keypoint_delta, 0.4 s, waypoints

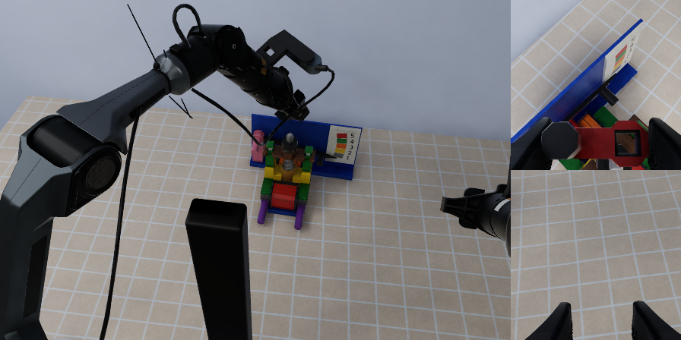R 335 558 435, 17 70 70, 97 0 -23, 36. L 66 548 655, 54 76 35, 55 -1 -84, 51. Camera 766, 0 74 67, 100 0 0

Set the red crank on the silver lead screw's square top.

R500500500504500499495500501 L492530493489503514502501493
